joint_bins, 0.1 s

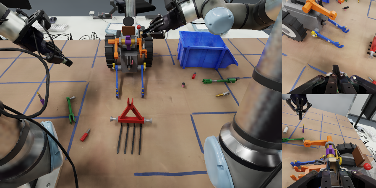R joints 85 -79 115 -136 -30 -97, 555 -57 255, 15 86 -49, 96 -2 26, 15. L joints -65 -73 -132 -69 54 94, 410 241 211, 21 -57 -79, -92 -38 3, 0. Camera -127 -1 562, 71 -5 -70, -5 -100 1

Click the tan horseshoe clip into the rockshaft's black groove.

128 128 128 128 128 128 8 128 128 128 128 128 128 1
